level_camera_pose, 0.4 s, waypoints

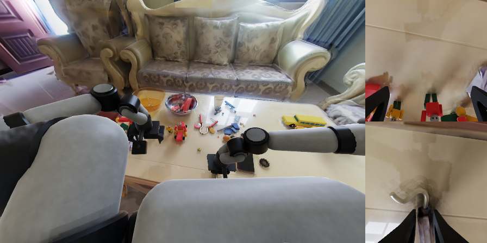R 150 520 199, -1 100 -2, -100 0 5, 19. L -142 409 281, -4 100 -1, -100 -4 -5, 89. Base. Camera 538, 0 72 70, 100 0 0
R537630300499600498400500505019 L464602320496600499400496495089 B500500500

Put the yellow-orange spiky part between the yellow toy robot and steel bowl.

R537630300499600499400499504030
